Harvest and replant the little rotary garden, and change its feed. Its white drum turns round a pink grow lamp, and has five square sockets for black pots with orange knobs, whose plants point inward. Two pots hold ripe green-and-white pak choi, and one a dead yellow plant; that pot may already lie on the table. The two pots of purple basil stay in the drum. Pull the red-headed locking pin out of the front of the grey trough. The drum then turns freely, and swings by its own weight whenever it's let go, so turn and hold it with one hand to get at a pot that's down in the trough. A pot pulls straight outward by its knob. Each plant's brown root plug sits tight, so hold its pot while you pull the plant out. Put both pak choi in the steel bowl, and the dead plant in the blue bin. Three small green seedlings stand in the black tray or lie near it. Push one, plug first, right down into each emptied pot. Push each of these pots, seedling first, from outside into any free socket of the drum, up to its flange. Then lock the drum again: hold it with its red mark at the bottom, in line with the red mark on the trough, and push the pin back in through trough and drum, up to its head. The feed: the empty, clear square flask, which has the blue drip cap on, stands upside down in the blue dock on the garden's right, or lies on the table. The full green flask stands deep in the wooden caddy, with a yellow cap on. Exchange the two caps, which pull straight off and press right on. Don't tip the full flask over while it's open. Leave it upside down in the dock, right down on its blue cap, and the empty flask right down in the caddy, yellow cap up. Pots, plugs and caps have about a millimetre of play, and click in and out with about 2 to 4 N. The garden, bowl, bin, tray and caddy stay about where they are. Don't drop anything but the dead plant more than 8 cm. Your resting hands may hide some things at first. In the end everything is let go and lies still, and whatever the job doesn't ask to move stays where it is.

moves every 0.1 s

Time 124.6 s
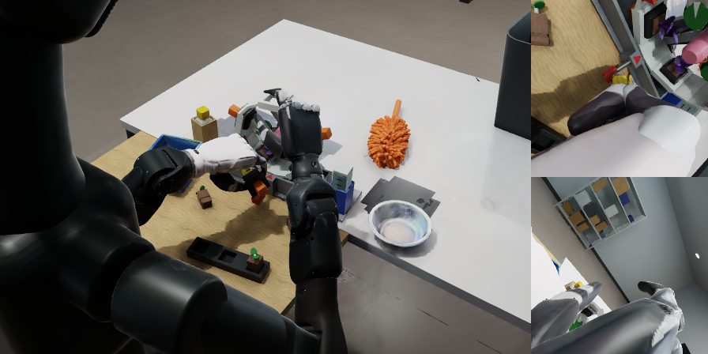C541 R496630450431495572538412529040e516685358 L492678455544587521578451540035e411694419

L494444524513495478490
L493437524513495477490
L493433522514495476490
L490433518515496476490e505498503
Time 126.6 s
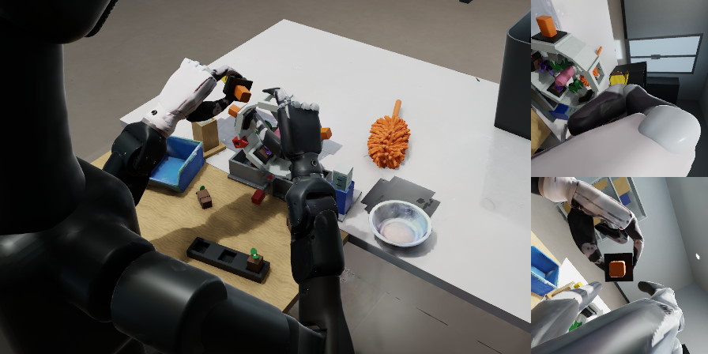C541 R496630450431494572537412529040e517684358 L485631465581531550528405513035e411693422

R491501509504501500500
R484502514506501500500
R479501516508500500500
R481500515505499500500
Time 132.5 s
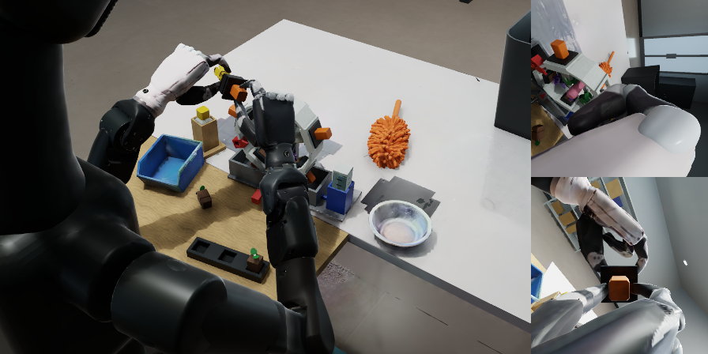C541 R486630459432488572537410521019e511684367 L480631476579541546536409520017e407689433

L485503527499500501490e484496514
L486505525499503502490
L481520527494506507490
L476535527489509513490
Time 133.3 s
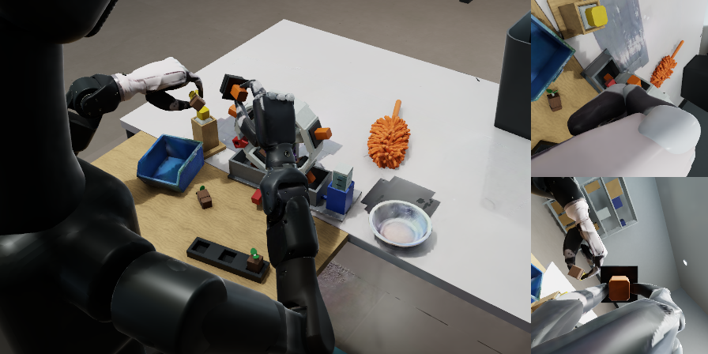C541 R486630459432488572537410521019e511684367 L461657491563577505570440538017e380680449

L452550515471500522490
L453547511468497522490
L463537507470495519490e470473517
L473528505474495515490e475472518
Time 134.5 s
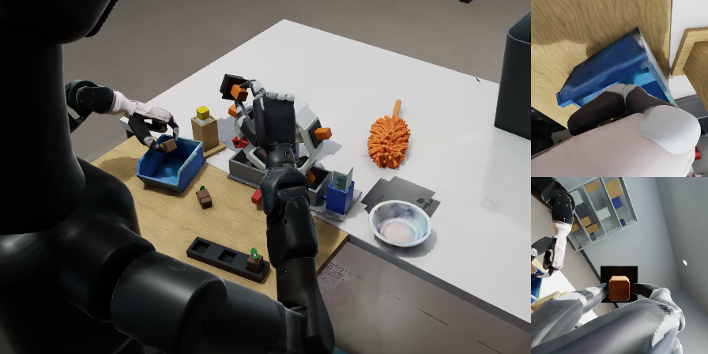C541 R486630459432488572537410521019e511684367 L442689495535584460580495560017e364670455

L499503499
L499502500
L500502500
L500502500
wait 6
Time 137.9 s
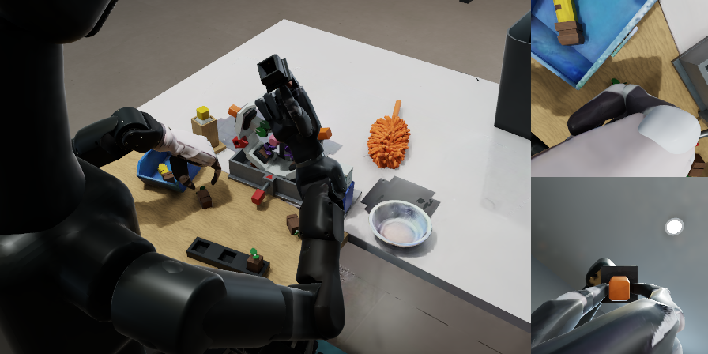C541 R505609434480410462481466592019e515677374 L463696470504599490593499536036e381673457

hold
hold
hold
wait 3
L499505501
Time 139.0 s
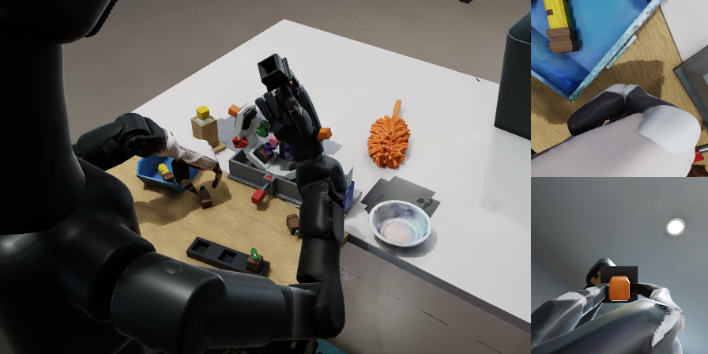C541 R505608434480410461481465592019e515677374 L463701472504600492593500536036e380676454

L498520501
L497515501
L497512501
L498507501
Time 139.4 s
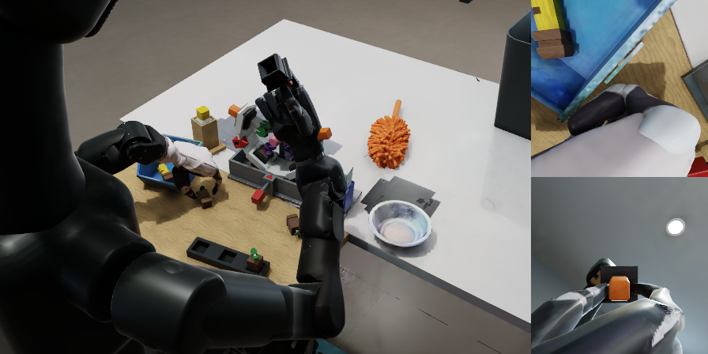C541 R505608434480410461481465592019e515677374 L463706473504599491593500537036e380678452

L499504500
Le501504496
hold
L500502498
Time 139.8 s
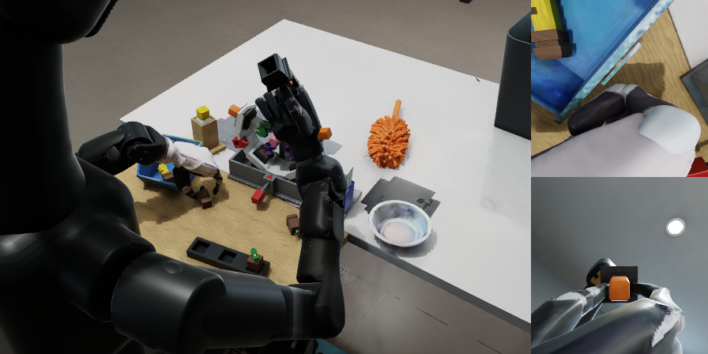C541 R505608434480410461481465592019e515677374 L463706473505599491593499537036e380679451

L498502499
hold
hold
hold
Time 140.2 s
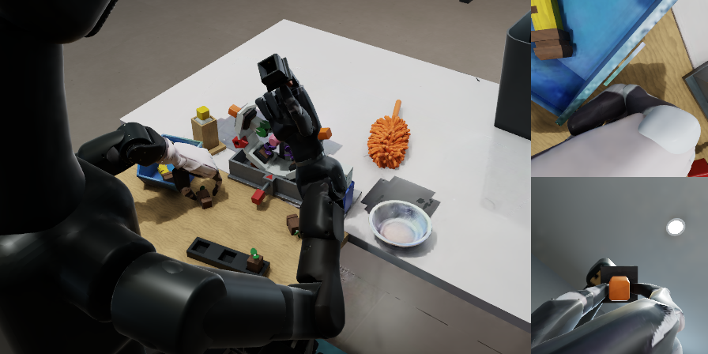C541 R505608434480410461481465592019e515677374 L463707473505599491593499536036e380679451

hold
L500500500500500500461
L500500500500500500461
L500500500500500500482
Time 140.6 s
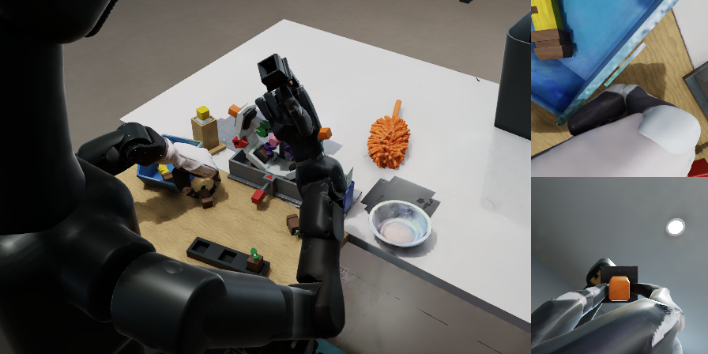C541 R505608434480410461481465592019e515677374 L463707473505599491593499536022e380679451

L500500500500500500482
L500500500500500500482
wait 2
L500496500
L500492500
L501486500
L502480501
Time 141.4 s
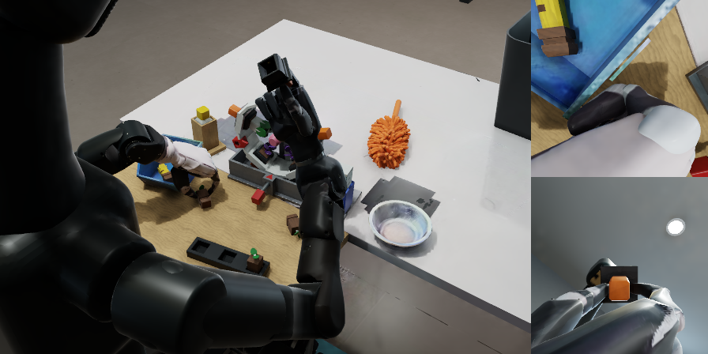C541 R505608434480410461481465592019e515677374 L462705472503599489593501536022e380679451

L503470502503501498490
L503464503504502497490
L508458501513508491490
L513454500521513486490
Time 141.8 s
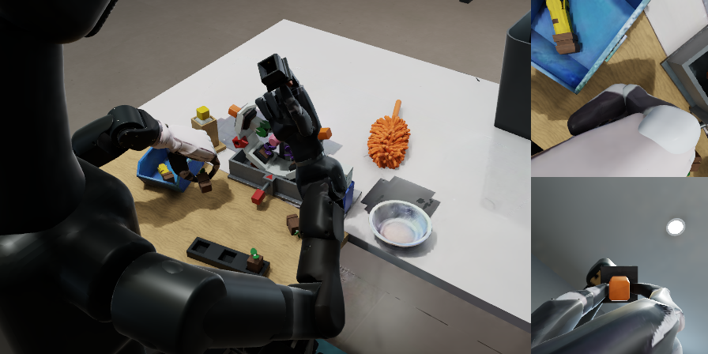C541 R505608434480410461481465592019e515677374 L464691472510599501595490529022e380675455

L517447492526516482490
L519442489529517480490
L521439483529518478490
L521440480529517478490
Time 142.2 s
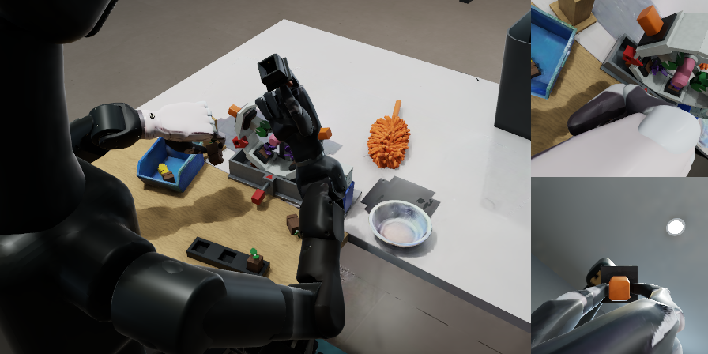C541 R505608434480410461481465592019e515677374 L473667468542584534590457495022e377673456

L519440477528516478490
L518440474528516479490
L516438473529516479490
L515438471530517479490
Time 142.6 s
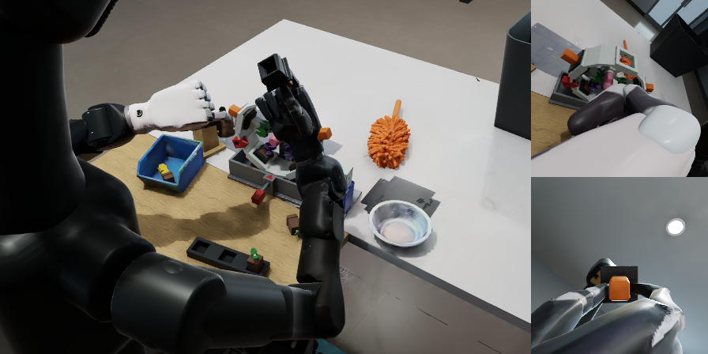C541 R505608434480410461481465592019e515677374 L479643458573548549568443455022e379671458

L512440470532516480490
L510441469532515481490
L508441467533514482490e514469523
L507441467534514482490e517461526
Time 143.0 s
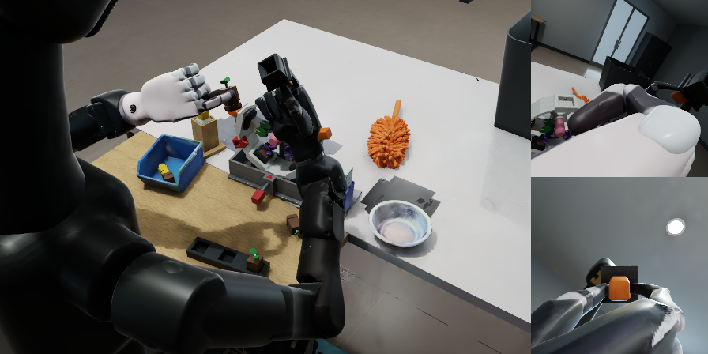C541 R505608434480410461481465592019e515677374 L483620445590503544541458419022e384664464

L506441466536513483490
L506442466536512484490
L505444464537511485490
L505446465538509486490
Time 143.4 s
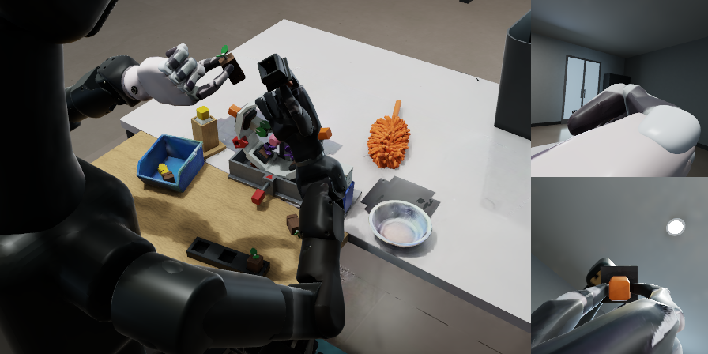C541 R505608434480410461481465592019e515677374 L485599432592466521522499402022e393648472

L505456471534507490490e518437517
L504464477531505493490e512438513
L505478484523502495490
L508488489514501497490
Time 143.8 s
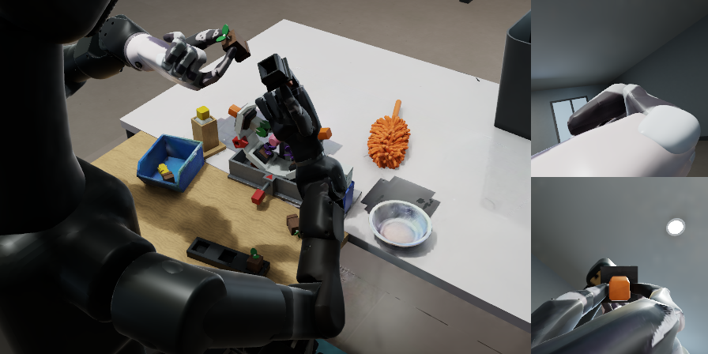C541 R505608434480410461481465592019e515677374 L487589424589454502519532407022e399630476

L516501489506501499490
L522508489
L517508491e515498497
L510505496e507496499
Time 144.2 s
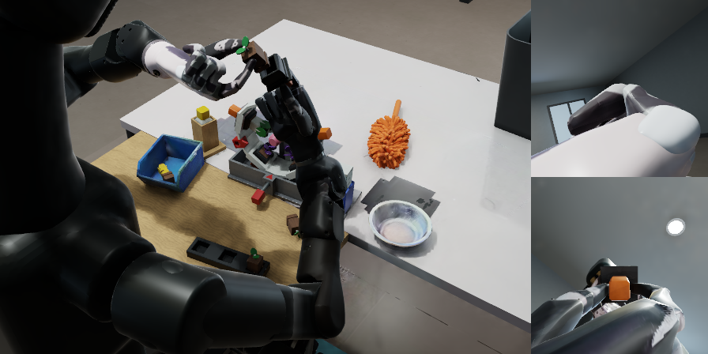C541 R505608434480410461481465592019e515677374 L494592421589455500517535408022e405629475

L504503501
L502503504
L500502503
hold
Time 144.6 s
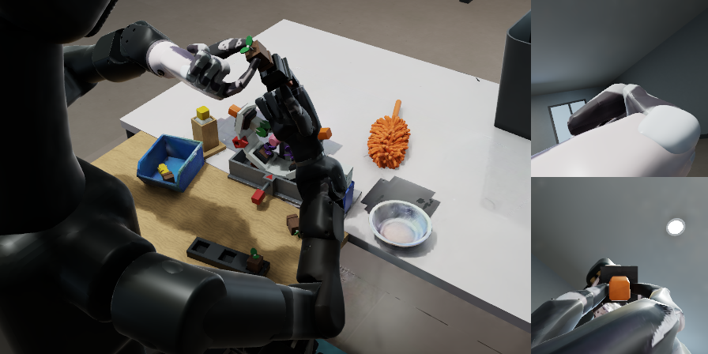C541 R505608434480410461481465592019e515677374 L495592423589454500518535408022e405629475

hold
hold
L501503501500502500490
L502505502499503501490
L503506504
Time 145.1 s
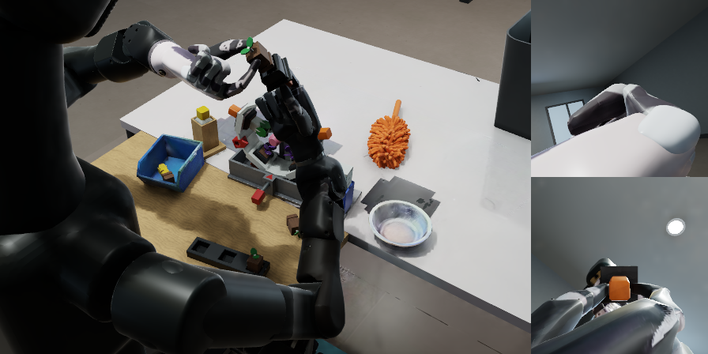C541 R505608434480410461481465592019e515677374 L495593423589454498516535408022e405629475

L502505504499502501490
L501505505
L501505505
L501505505
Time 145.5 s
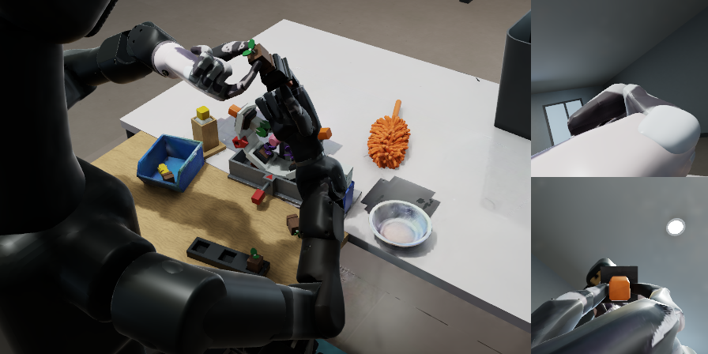C541 R505608434480410461481465592019e515677374 L496595426589455497515534407022e404631475

L501504505
L502505504
L504506502
L503504501
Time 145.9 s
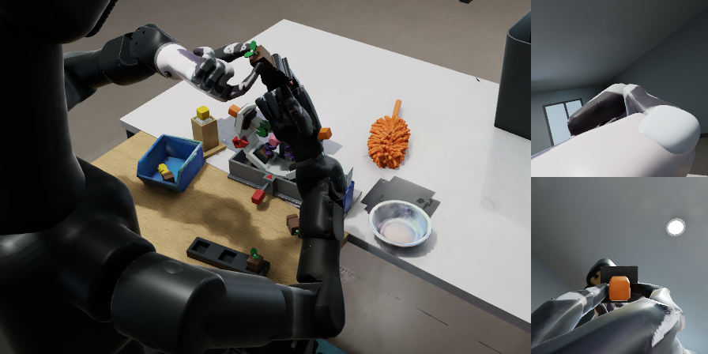C541 R505608434480410461481465592019e515677374 L496596427589455497515534407022e404632475

L502503500
L501503500
L501502500
L501502499
L501502499
L501502499
L501502499
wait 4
L503505502
L505509504
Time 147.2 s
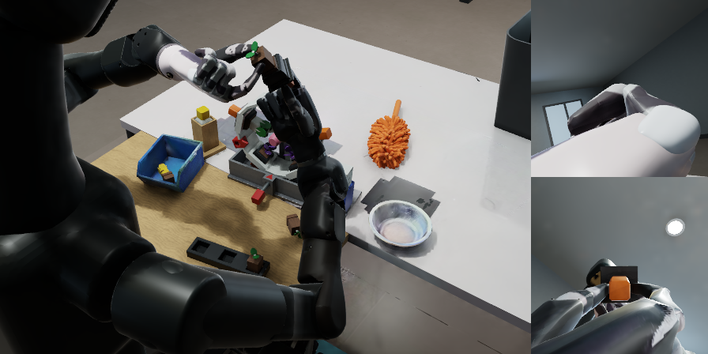C541 R505609434480410462482465592019e516677374 L497596427589454497515534407022e405633475

L507511505
L508513506
R497499500 L506512505
R498499501 L502506502
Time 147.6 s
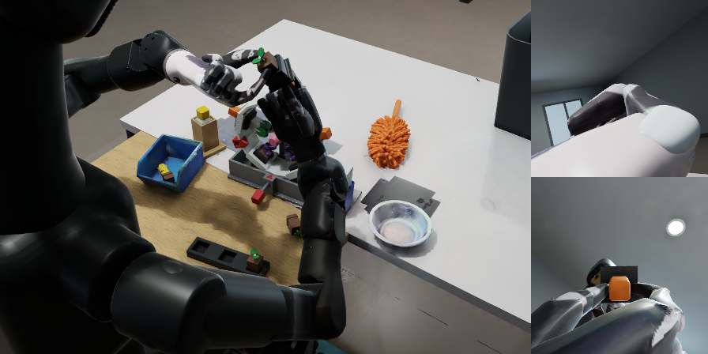C541 R505608434480410461482465592019e516677374 L499600429589454497515534407022e405635474

L500502501
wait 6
L502503501
L503506502
L503505502
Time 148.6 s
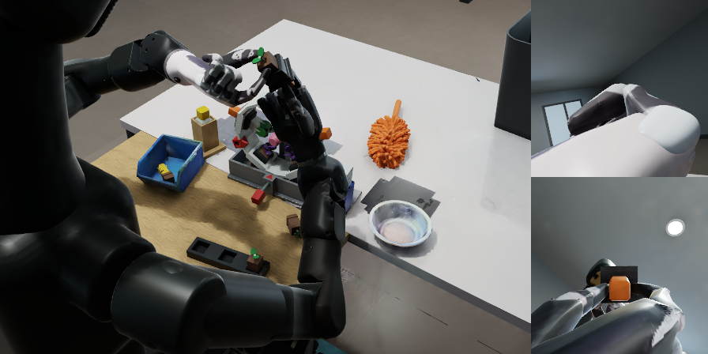C541 R506609434480410462482465592019e516677374 L499600429589454497514534407022e405635474

L503505501
L503504501
L503504501
L503505501
L503505501
L503505501
L503504501
L503504501
L502505501
L502505501
L503505501
L503505501
L501503500501499501527
L500501499501499501527
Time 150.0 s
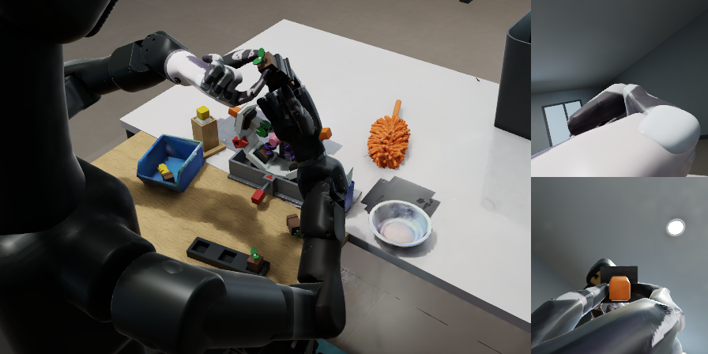C541 R505608434480410461481464592019e516677374 L499600429589454496514534407031e405635474

L493501498500499501516
R502502500 L486497499
R503502501 L477495498
R505502500 L472492496
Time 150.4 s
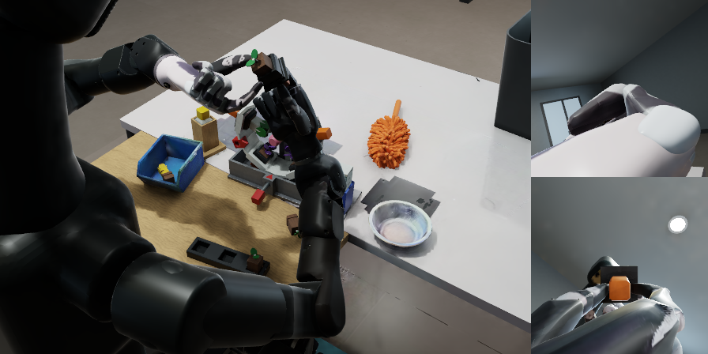C541 R504608433479411460480464591019e516677374 L494602427590457496513535407039e401635475

R505502501 L476489497
R504502501 L482488498500499497500
R503502500 L490489500
R502502500 L495490501
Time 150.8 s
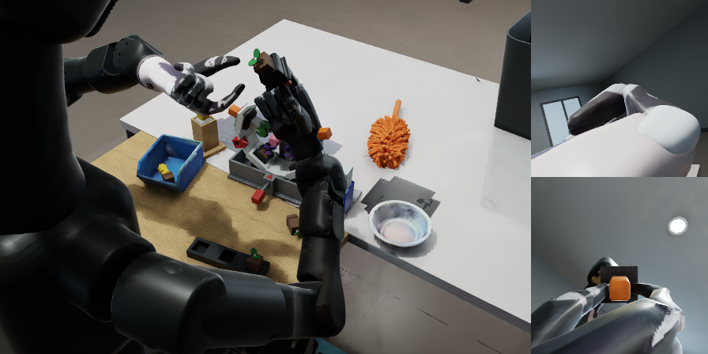C541 R504608433480411460481464591019e516677374 L489602425590457496513535407039e396635476

L498490502
L498490502
L498490502
L498490501
L498493501
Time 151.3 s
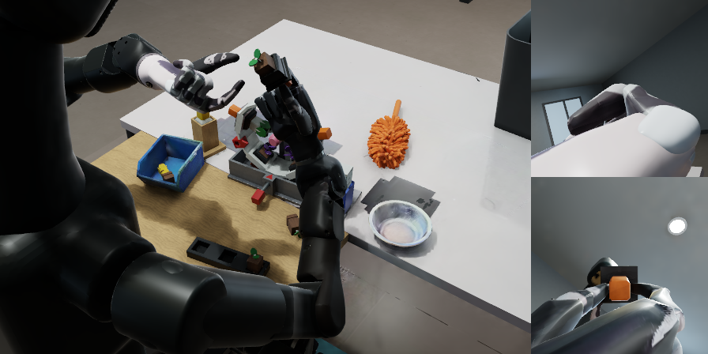C541 R504608434480410460481464591019e515677374 L489600426590456497514534407039e396635476

L498496500
L499497500
hold
hold
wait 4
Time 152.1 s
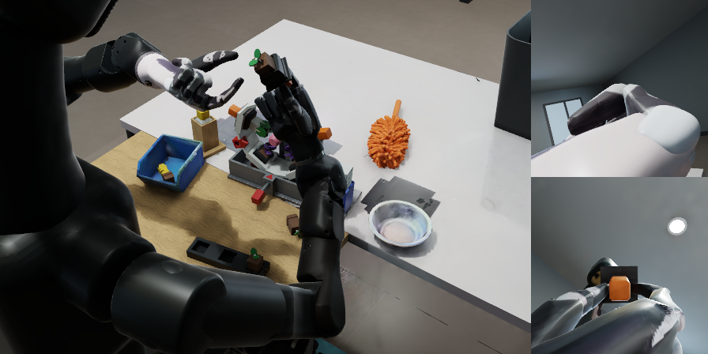C541 R504608434480410461481464591019e516677374 L488600426589455497514534407039e396635476

R502502502499502498490
R505504503498505495490
R511509507496511488490
R516514510494515483490
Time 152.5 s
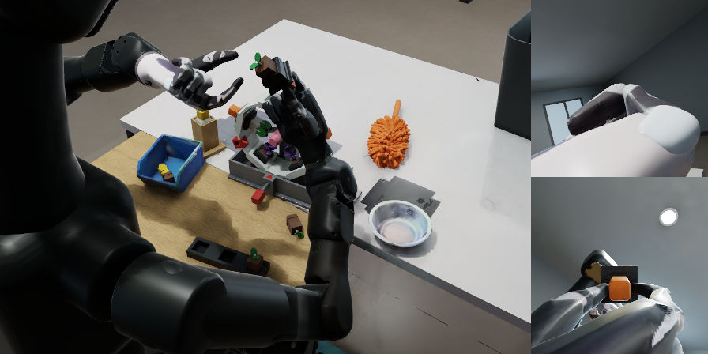C541 R507611436468411468486471595019e520675372 L488600426589455497514534407039e396635476

R524518513492520477490 L501504505497499501500
R528520515490522472490 L502507510493498502500
R533521517489522470490e541468480 L503516523484495505500
R535521517488521469490 L504525534477492508500
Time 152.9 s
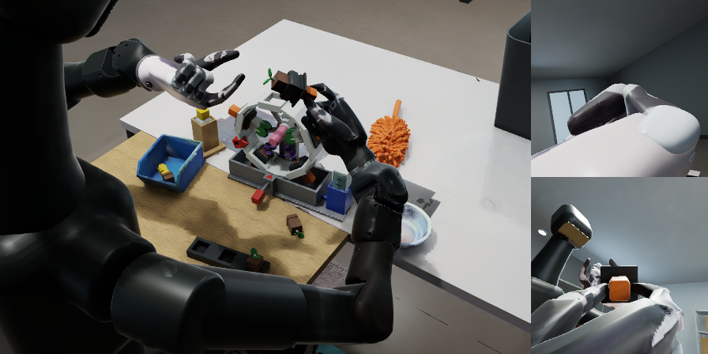C541 R517621443431428494506486599019e532666365 L489602431591459507517520404039e394639475

R537522518486521468490 L504535546470489510500
R539521518486520468490 L503541552465487510500
R540520518486519468490 L500546555463487509500
R540519519486518469490 L498547554463487508500
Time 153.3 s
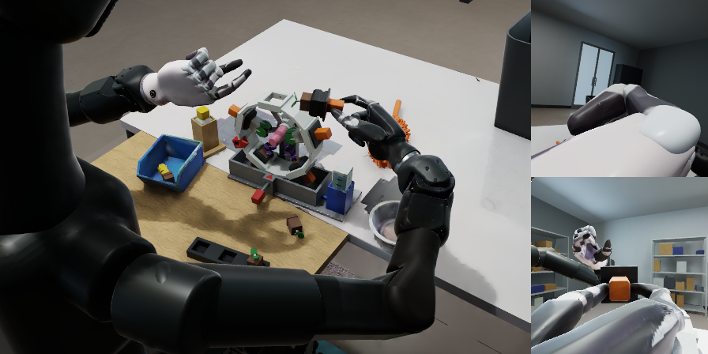C541 R531634452410466528530500595019e543653361 L489615452591481538533476409039e386653470

R540517518487516470490 L495548553463487507500
R538516517487515471490 L491549551463487506500
R531511515489512476490 L488550549463487505500
R525508512492509480490 L486550548463487503500e489537472
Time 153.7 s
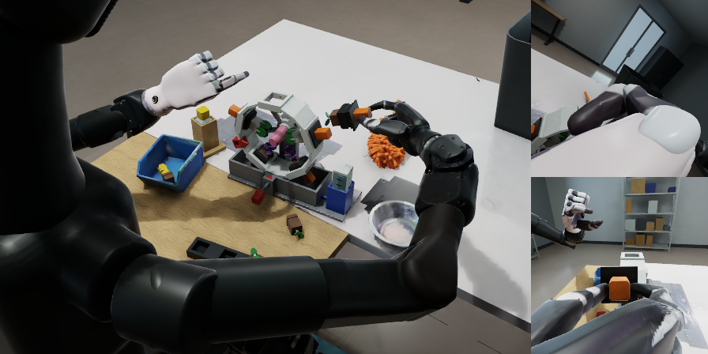C541 R544642458412506548548501588019e548642361 L486631473582512556550438440039e380665463

R517504509495506486490 L483551545463488501500e491538469
R511501505497504492490 L481553543461489500500
R505500503498502496490 L480553538463490500500
R502499501 L480549535465490499500
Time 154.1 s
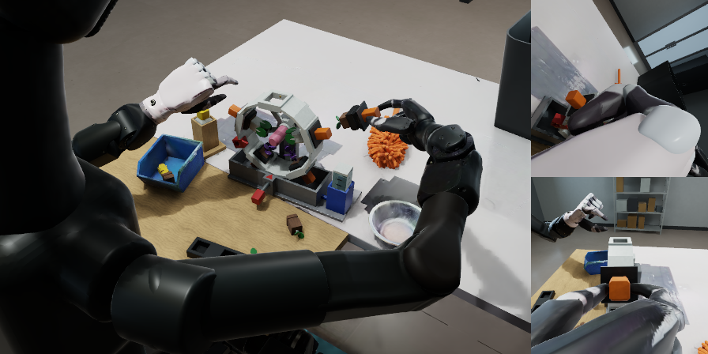C541 R547644460415516551552500586019e548639362 L480647488576538554554418481039e378676454

L484542526471492498500e502524475
L488536520477493498500e506522477
L493527511483496498500
L496519506489498500500
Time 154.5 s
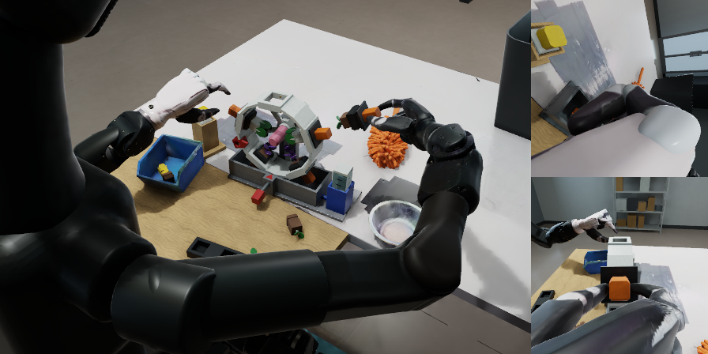C541 R548643460416516551552500585019e548638362 L475661498572553544552416516040e379682447

L497509502495499500500
L499504500e502505495
L500503499
L500503498
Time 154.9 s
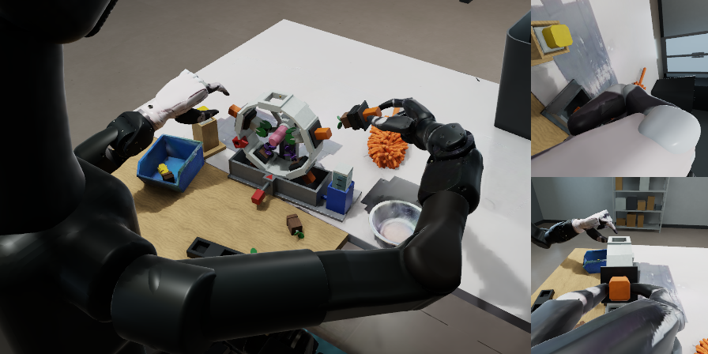C541 R548643460416517551552500585019e548638362 L474661498572554543551416519040e380683446

L500503498
L500503499
L500502499
hold
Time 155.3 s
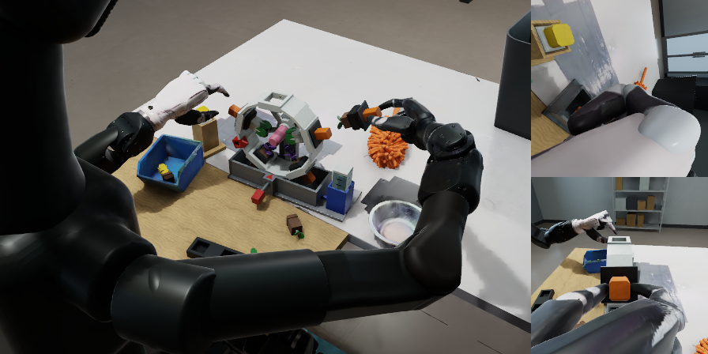C541 R548643460416517551552500585019e548638362 L474662498572554543551416519040e380684445

hold
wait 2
L504503500
L507505500
L512508500
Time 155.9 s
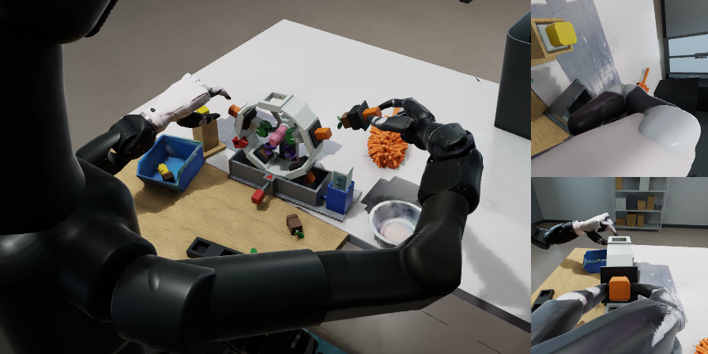C541 R548643460416517551552500585019e548638362 L475665498571555543552417520040e381684445

L516509500
L516507501
L515505501
L512503502e514503496
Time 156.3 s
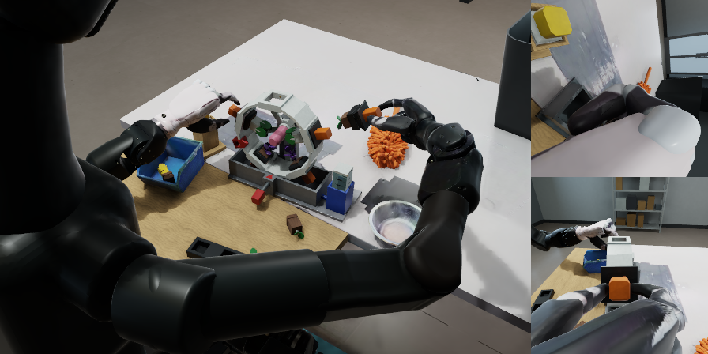C541 R548643460416517551552500585019e548638362 L480669499571555543552417520040e385685444

L510502501e513503496
L506499501
L503497501
L502497500
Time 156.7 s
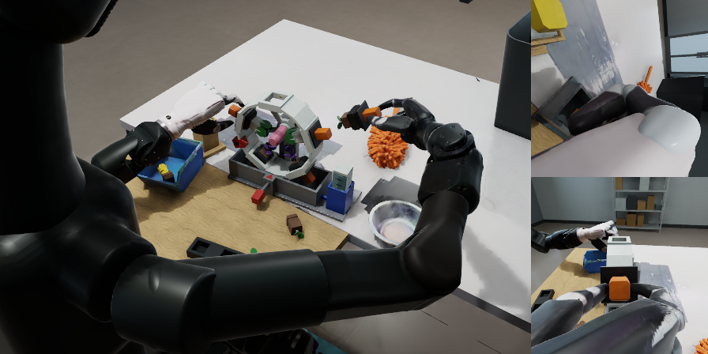C541 R548643460416517551552500585019e548638362 L482669499571555543552417521040e388686443

L501497500
L501497500
hold
hold
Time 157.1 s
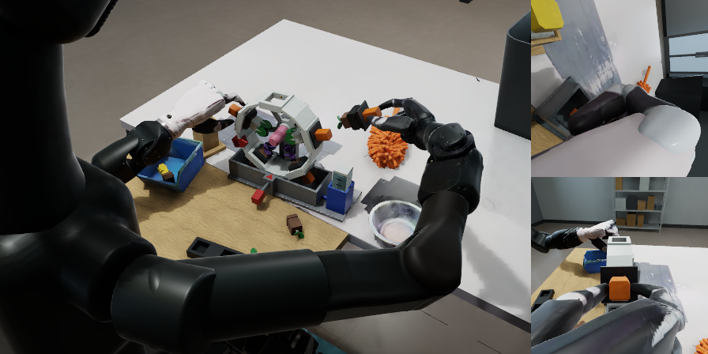C541 R548643460416517551552500585019e548638362 L483669499572555543552417520040e388686443

hold
hold
L500500500500500500460
L500500500500500500460
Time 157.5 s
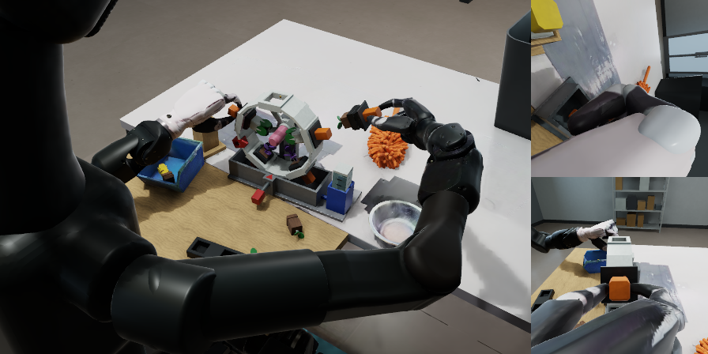C541 R548643460416517551552500585019e548638362 L483669499572555543552417520024e388686444

L499501500500500500480
L499501501500500500480
L500501500500500500480
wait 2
L501496500502500503490
L502493499504500506490
L505486497507500512490
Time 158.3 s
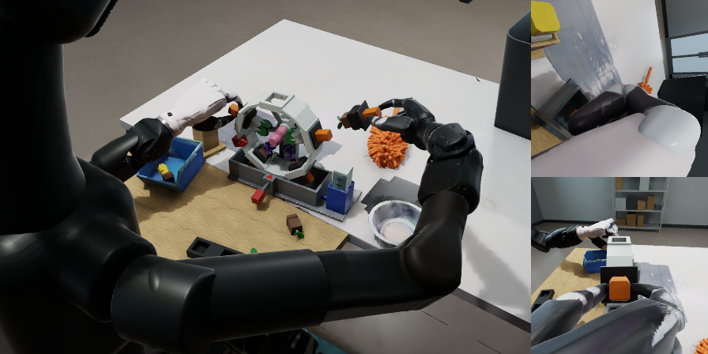C541 R548643460416517551552500585019e548638362 L483667499568558545557419518024e388684445

L507482496510501515490
L509479494511501516490
L510479494511501517490
L511480493511501517490
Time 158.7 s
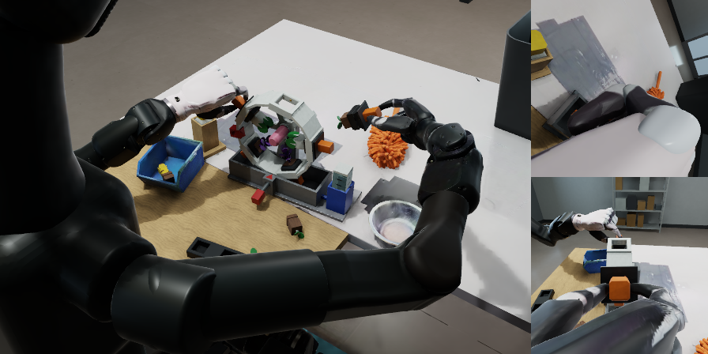C541 R548643460416517551552500585019e548638362 L485661498553565554574433508024e390677453

L512480492511502517490
L513482491511502516490
L514483491511501517490
L515483491511501517490
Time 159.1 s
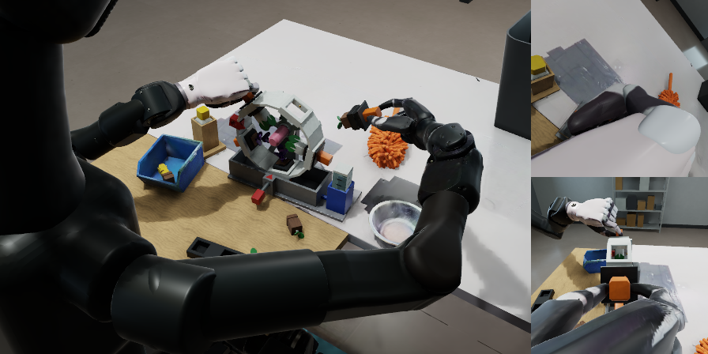C541 R548643460416517551552500585019e548638362 L490655495537568563588453499024e396667461

L516484490511501517490
L517484490511501516490
L517486489511501516490
L518487489511501516490
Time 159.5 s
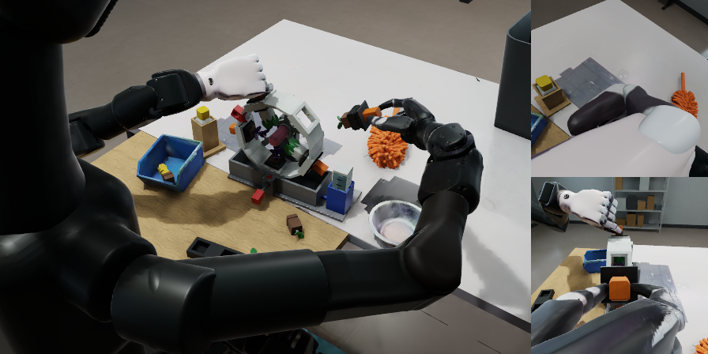C541 R548643460416517551552500585019e548638362 L495651492521565573597476494024e405657466

L518488489511501516490e526463511
L515491490508501512490e518466510
L511493493506501508490
L505495497503500503490
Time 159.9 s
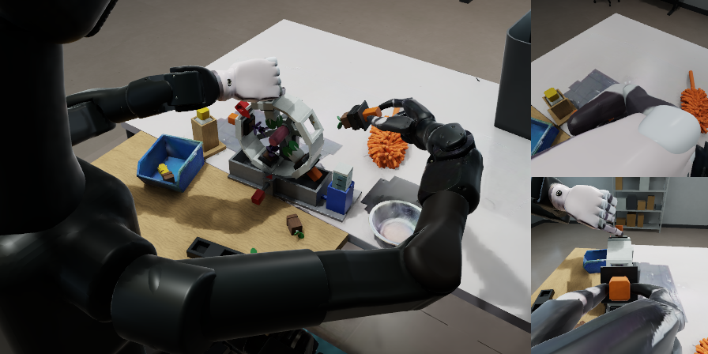C541 R548643460416517551552500585019e548638362 L499649489512561579599491492024e412647469

L503497498
L501498499e500494502
L501498499e500494502
hold
